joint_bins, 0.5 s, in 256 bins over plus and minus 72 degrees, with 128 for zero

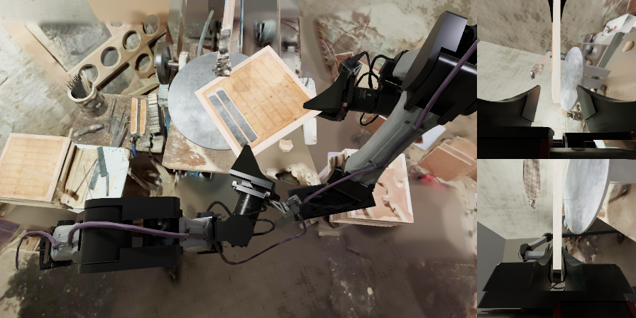R joints -38 112 50 -83 -75 -58, 218 -285 108, 43 89 -15, -3 -16 -99, 15. L joints -96 132 52 80 -64 77, 120 -123 83, 84 -54 0, -12 -20 -97, 80. Camera -64 -56 702, 29 -6 -96, -18 -98 0

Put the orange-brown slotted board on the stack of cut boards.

128 129 128 127 128 126 0 128 128 128 128 128 128 0
